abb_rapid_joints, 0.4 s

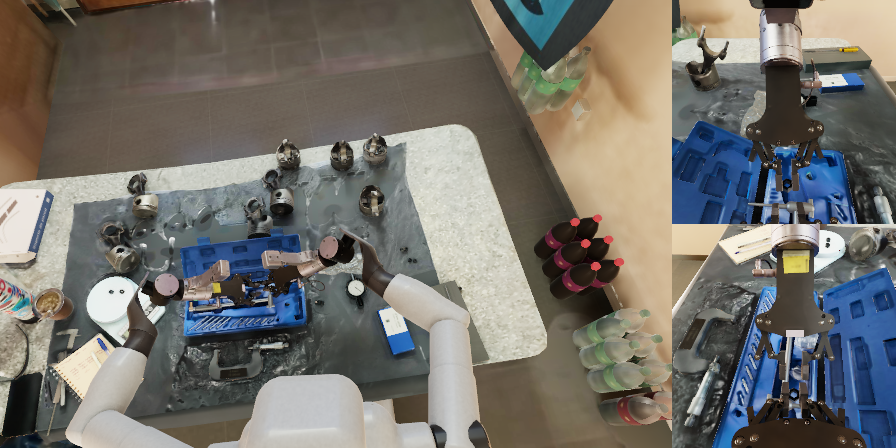R joints 59 15 -74 -63 33 14 52, 441 136 114, -10 82 -57, 99 12 0, 11. L joints -38 55 51 -78 -33 3 -64, 437 173 100, 10 -81 -57, -99 -12 0, 19. Camera 43 -41 1264, 45 -3 -89, -10 -99 -2
T_ROB_R: MoveAbsJ [58.7,15.1,-74.0,-63.4,33.3,14.2,51.9], vmax, fine, tool0;
T_ROB_R: g_MoveTo 10.7;
T_ROB_L: MoveAbsJ [-37.8,54.9,51.1,-78.4,-32.5,3.4,-63.6], vmax, fine, tool0;
T_ROB_L: g_MoveTo 19.1;

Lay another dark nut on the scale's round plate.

T_ROB_R: g_MoveTo 0.0;
T_ROB_L: MoveAbsJ [-38.1,53.4,51.6,-79.3,-31.9,5.0,-62.3], vmax, fine, tool0;
T_ROB_L: g_MoveTo 19.5;
